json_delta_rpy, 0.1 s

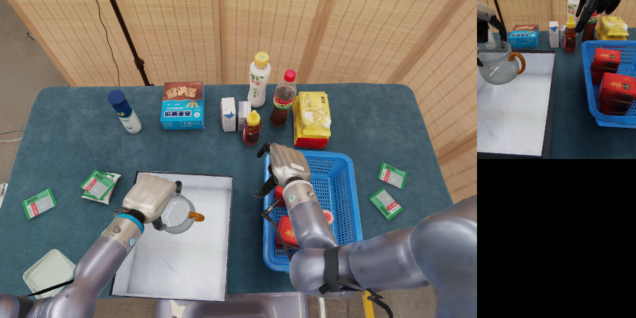R 430 -111 225, 15 69 -71, 98 -22 -1, 90, tips -25 73 132, -35 147 135, -34 80 85, -48 80 71, -62 79 58. L 383 107 178, -8 -16 -98, 90 -44 0, 73, tips -6 79 132, 8 140 143, 19 78 94, 34 77 79, 51 79 68. Camera 199 -22 831, 41 -7 -91, -12 -99 2

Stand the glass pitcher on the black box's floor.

{"right": {"position": {"x": -0.5, "y": -5.3, "z": -0.9}, "rotation": {"roll": 0.7, "pitch": -0.5, "yaw": -0.3}, "grip": 0.93}, "left": {"position": {"x": -6.2, "y": 4.7, "z": -2.0}, "rotation": {"roll": -0.2, "pitch": -0.5, "yaw": -2.3}, "grip": 0.27}}
